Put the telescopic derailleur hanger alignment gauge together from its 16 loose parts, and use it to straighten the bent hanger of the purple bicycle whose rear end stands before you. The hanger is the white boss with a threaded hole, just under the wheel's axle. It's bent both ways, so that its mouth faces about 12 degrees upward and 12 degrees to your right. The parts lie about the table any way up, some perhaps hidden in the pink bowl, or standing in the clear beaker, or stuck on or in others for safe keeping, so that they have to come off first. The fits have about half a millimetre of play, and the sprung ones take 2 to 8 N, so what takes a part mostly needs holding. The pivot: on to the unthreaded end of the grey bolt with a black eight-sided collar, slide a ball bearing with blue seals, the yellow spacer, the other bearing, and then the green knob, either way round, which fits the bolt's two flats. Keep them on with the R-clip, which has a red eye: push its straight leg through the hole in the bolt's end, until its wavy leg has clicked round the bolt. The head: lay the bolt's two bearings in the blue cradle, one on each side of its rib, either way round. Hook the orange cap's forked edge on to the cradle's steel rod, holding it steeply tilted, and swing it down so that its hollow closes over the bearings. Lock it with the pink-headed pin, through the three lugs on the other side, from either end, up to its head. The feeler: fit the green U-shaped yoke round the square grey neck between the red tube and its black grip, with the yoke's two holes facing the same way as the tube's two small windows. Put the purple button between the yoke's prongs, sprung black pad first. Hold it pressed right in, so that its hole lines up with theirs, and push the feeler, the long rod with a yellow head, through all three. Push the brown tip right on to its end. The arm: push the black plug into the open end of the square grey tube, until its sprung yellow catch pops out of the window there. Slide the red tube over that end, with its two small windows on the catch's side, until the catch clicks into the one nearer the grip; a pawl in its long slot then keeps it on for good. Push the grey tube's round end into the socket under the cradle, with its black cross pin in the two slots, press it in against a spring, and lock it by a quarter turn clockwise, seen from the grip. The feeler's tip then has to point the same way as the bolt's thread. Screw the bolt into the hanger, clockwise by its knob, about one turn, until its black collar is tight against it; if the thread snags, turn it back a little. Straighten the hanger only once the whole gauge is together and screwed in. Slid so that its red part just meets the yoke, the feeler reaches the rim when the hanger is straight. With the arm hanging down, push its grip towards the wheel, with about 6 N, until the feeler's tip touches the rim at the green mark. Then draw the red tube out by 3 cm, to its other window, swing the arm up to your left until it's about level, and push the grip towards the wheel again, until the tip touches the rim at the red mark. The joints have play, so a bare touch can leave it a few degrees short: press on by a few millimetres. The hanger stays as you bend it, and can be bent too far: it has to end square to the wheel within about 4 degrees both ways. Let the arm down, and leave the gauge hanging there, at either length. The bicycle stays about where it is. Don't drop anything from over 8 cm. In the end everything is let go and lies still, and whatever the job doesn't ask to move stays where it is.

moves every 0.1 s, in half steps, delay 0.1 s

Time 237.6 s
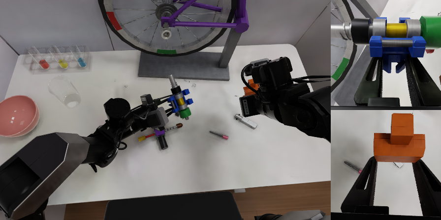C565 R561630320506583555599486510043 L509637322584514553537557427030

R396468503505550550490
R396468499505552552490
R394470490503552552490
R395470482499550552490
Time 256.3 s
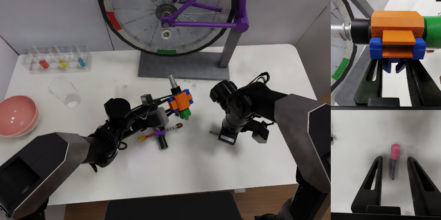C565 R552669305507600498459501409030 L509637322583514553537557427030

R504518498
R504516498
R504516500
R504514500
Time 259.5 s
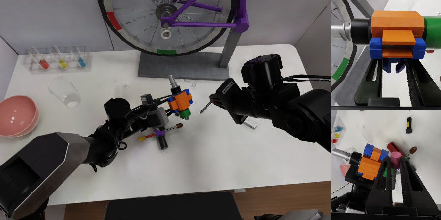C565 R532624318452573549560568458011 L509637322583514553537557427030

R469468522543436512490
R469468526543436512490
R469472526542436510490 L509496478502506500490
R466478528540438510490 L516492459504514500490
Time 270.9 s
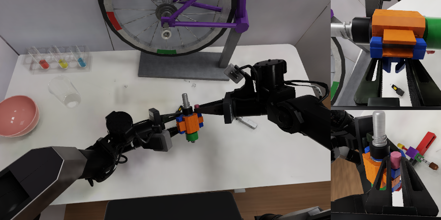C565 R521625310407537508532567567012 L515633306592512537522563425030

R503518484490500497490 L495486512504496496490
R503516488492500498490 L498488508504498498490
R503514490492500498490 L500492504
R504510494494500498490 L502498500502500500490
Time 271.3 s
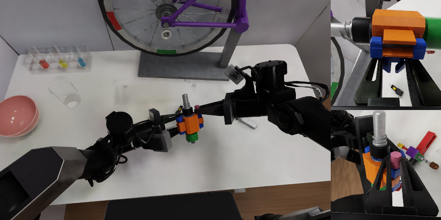C565 R521625309407536509532567567012 L515634305592512537522563425030

R506508496 L502502498
R504508496494502498490
R504506500496502500490 L504506496502502502490
R504504500498502500490 L504512494500504504490
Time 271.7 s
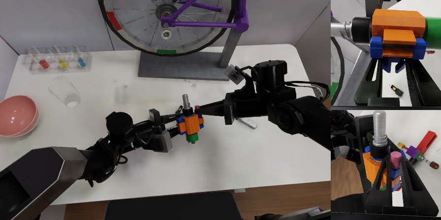C565 R521625309407537508532567567012 L515634305592512537522563425030

R504504502 L506514492
R502502502500502500490 L507516490498504504490
L507516490498504504490
L507514490498504504490
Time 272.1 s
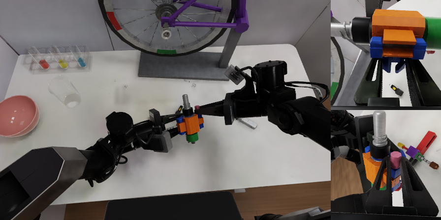C565 R521625309407536508532567567012 L515634305592512537522563425030

L507514490498506504490
L507514490498504504490
L507514490
L507514490
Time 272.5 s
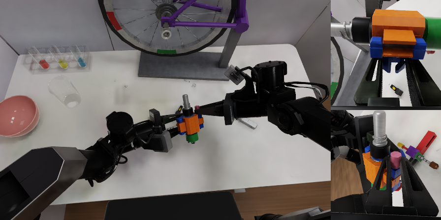C565 R521625309407536508532567567012 L515634305592513537521563425030

L507512490
L504510492
L504510492
L504508492
L504508494
R500496502 L502508494
R500496502 L502506494
R500496502 L502506496
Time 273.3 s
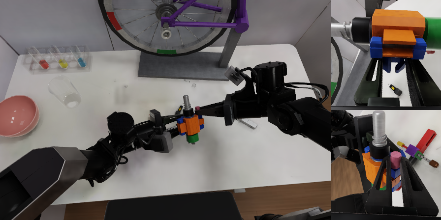C565 R522626309407537508533567566012 L516635305592514537521563425030

L500506496
L500506498
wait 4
R500500500500500500514
R500500500500500500509
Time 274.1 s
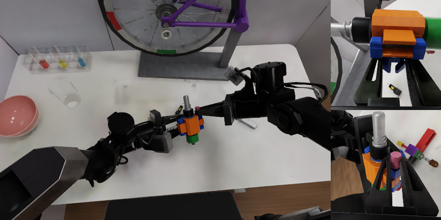C565 R522626309408537508533568566013 L516635305592514536520563425030

R500500500500500500506
L500494502
L500492502
L502492500
L502492500
L500492502
L500494502
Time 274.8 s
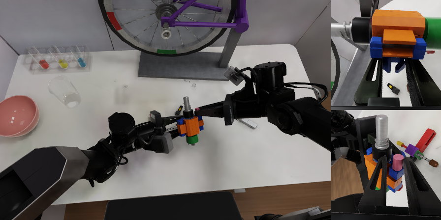C565 R522626309408537508533568566021 L516636305592515536520562424030

L500496500
hold
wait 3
R512494499
R524490495
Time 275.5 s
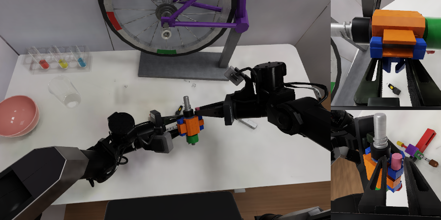C565 R522626309408537508533568566021 L516636305592514536520562425030

R548494501504502498508
R566500503510502495508
R583536514519508489514
R593568521527512483510
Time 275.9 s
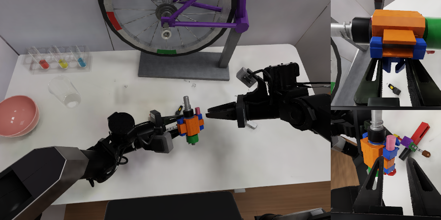C565 R531627308409539510534562571030 L516636305592514536520562425030

R603592519529514479514
R609596520531516478510
R611596520531516478509
R611598520529516479500
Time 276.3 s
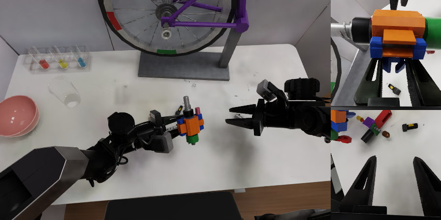C565 R550642312416547526545535582047 L516636305592514536520563425030

R611598520529516479500
R611602518529516479500
R592586511521514485500
R572572506513512491500
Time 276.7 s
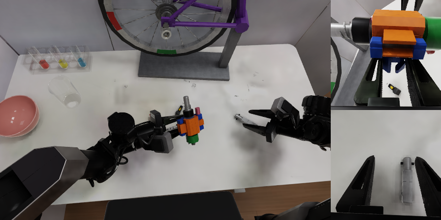C565 R569658316426549545554505584050 L516635305592514536520563425030

R542544502506506496500
R518522499
R504510498
hold
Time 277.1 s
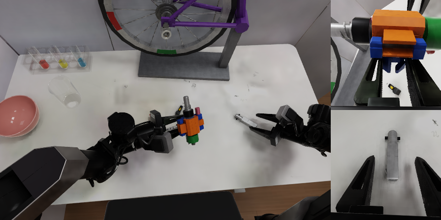C565 R577666317429550550557500582050 L516636305592514536520562425030

hold
hold
R492512502500500500484
R486522505500500498484
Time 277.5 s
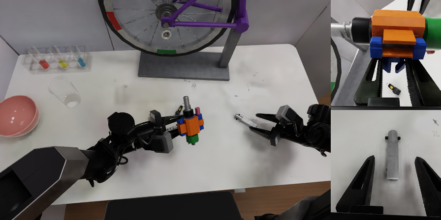C565 R577666317429550550557499582046 L516636305592514536520562425030

R486524503498500498491
R484522501
R486520503
R486518503
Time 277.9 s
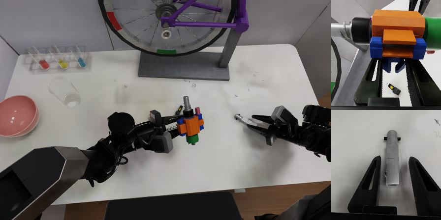C565 R575669319430550551558498582034 L516636305592514536520562425030

R488518503
R492514502
R490512501
R490512505
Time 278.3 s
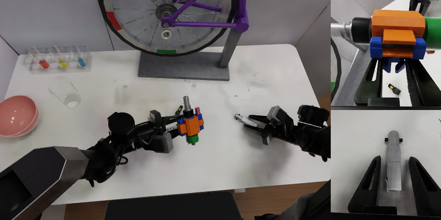C565 R573671320430550551558498582034 L516636305592514536520562425030

R490510503
R494508500
R496506498
R498504500498500498466
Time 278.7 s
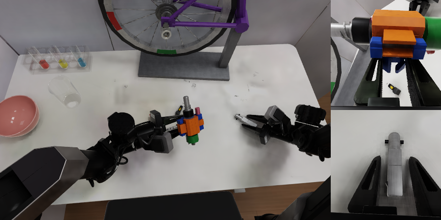C565 R572672320430550551557498582034 L516636305592514536520562425030

R498504500498500498466
R498502500500500500481
R498502500500500500485
R498502500498500500485
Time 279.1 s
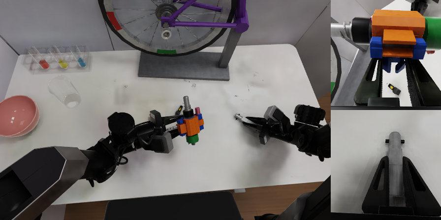C565 R572672320430550551557498582016 L516636305592514536520562425030

R500502500498500500485
hold
hold
hold
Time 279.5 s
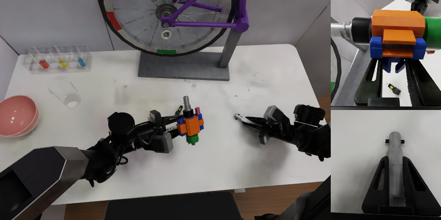C565 R572672320430550550557498582016 L516636305592514536520562425030

hold
R502484500500500500490 L497500510490494495490
R504468502502500498490 L493500520480488491490
R498442506510498493490 L492506532461480482490
R489420509519494489490 L494510540443476475490
R467414514538486472490 L494516546435472473490
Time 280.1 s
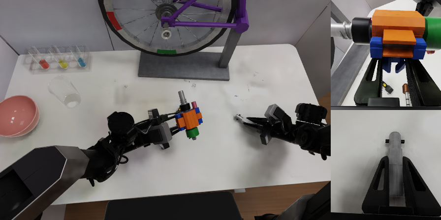C565 R571669319431553549557500582016 L515635308590514542533542416030

R451422517552480457490 L494516546433470472490
R433420515561474449490 L494516546433470474490
R425422512561472447490 L494516546433472472490
R421416514563470447490 L494512546433470472490
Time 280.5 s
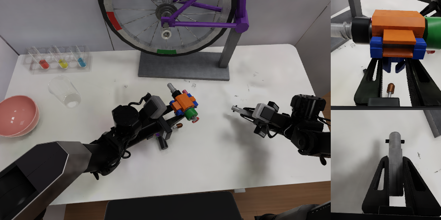C565 R565657323443558559541458581016 L513638317583520553555489417030

R419416514565470447490 L492514546433470472490
R417420512563470447490 L494512546435470473490
R415426510561470449490 L492512548435470473490
R415444508559470449490 L493514548433472472490
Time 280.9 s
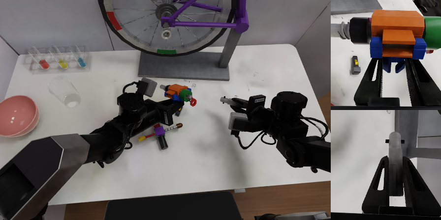C565 R553646327455553572501420560016 L511641325576532557563441449030

R417460508557470449490 L494512546433472472490
R417474508553470447490 L496510546433472472490
R419484508551472447490 L496510546433472472490
R419484508553472449490 L493512548433472472490
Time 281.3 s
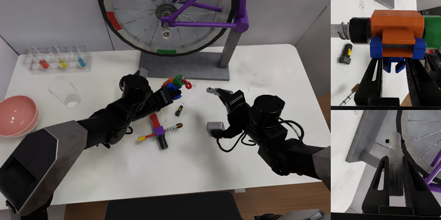C565 R539636330460537584458411519016 L510644333572545553553415500030

R421486508553474449490 L492514548431472472490
R427488510549476450490 L491514550431470472490
R431490510544478454490 L491512550433470472490
R443502517530484472490 L494510544443474477490
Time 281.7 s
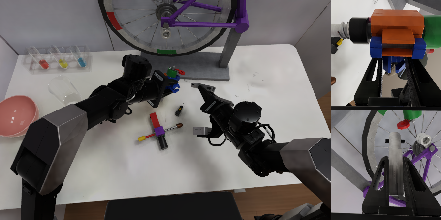C565 R526633332458521588426435480016 L509646341571555543530420553030

R451512521517490487490 L494510538449478479490
R465520522508496492490 L497508524469488486490
R473520519 L497506516488496495490
R481512513 L500504504
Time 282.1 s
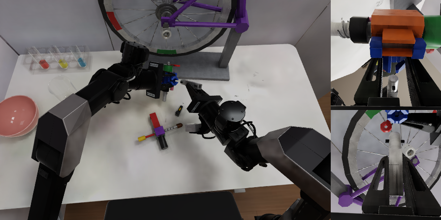C565 R519635336455517588421447470016 L507648347573558536513437577030

R485504509
R492496506
R496490502
R498488500
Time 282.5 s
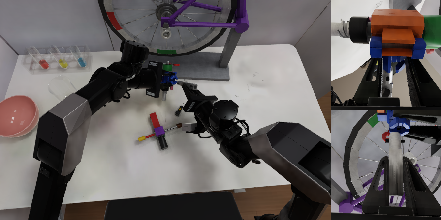C565 R517639337455518588420447470016 L507648348573558536512437577030

R498488500
R498488500
R498488500
R498492500
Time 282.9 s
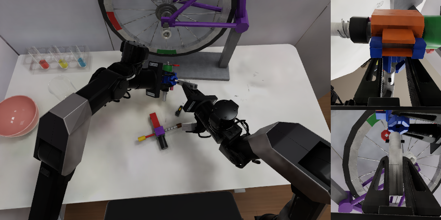C565 R517638337455517588421447470016 L507648348573558535512438577030

R498492500
R500494500
R500496500
hold
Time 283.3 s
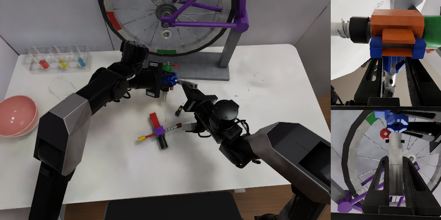C565 R517638337455517588421447470016 L507648348573558535512438577030

hold
hold
R496500502498498500490
R492500502
R490502503
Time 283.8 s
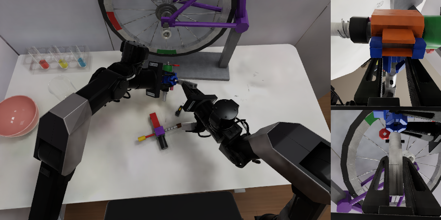C565 R516637337455517588421447469016 L507648348573558535512438577030

R490506505
R492510506
R496512504
R498512502
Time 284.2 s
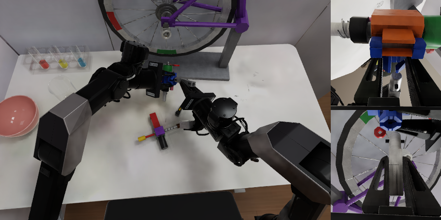C565 R515636338454515587422446468016 L507648348573558535512438577030

R498508502
R500506500
R500506500
R500506500
R500506500
R500504500
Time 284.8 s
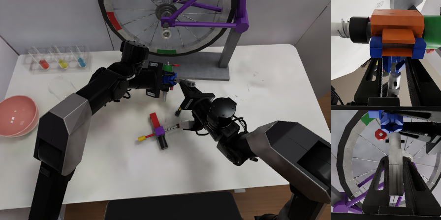C565 R515637338454516587422447468016 L507648348573558535512438577030

hold
hold
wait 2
R502504496498502498490
R506506492498502496490
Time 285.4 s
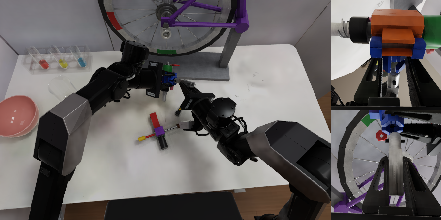C565 R515637338454517587421447469016 L507648348573558535512438577030

R502504496
R496504504
R496502506
R498502504
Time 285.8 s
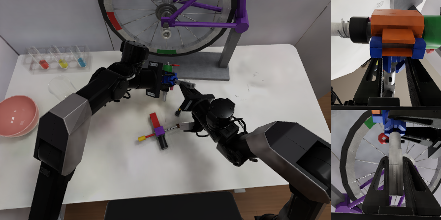C565 R515638338455518587421447470016 L507648348573558535512438577030

hold
hold
hold
hold
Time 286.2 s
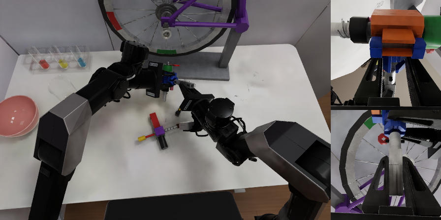C565 R514639338455518587420447470016 L507648348573558535512438577030

R498498504
R498500506502500500490
R496504506
R494508506
R492508508
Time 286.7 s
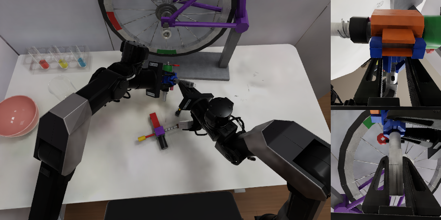C565 R514639339455517588420448469016 L507648348573558535512438577030

R492508508
R494508506
R494504504
R496502502
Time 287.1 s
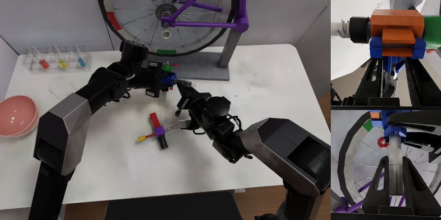C565 R513640340455517588420448469016 L507648348573558535512438577030

R498502502
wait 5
R498502502
R494504506
R492508508
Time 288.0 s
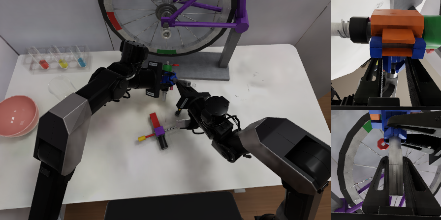C565 R512640341455517588420448469016 L507648348573558535512438577030

R492508508
R492510508
R492508508
R492508508
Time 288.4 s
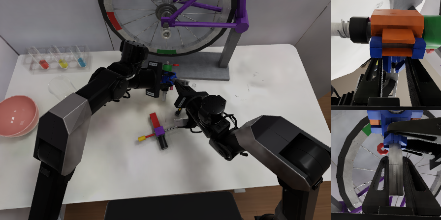C565 R511642342455517587421448469016 L507648348573558536512438577030

R494504504498502502490
R498502502496504504490
R500500500487512511490 L504498496
R500498500481520521490 L504498496
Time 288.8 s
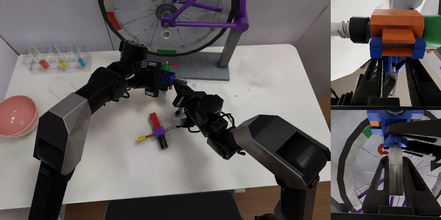C565 R510643343456518588421445473016 L506648349572559536512438578030

R498496500473526527490 L504496496
R494494498466530532490 L504494496
R496492498466532532490 L504496498
R494492498466532532490 L502496498
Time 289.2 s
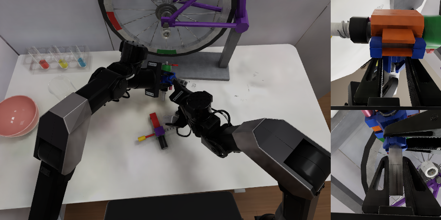C565 R510643343470530590433426502016 L506649348572559536512438578030

R494492498466532532490 L502496498
R494492498466532532490 L502496500
R496496500464532532490
R498500504464532532490
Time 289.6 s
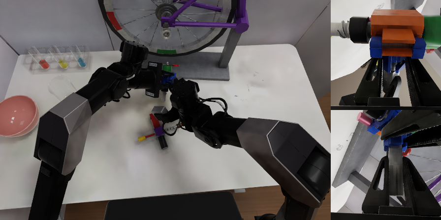C565 R510643343483548586457417537016 L507648348573559535512438578030

R500500506464532532490
R500502506464532532490 L496500504
R498502506464532534490 L496500504
R498502506464532534490 L496500504
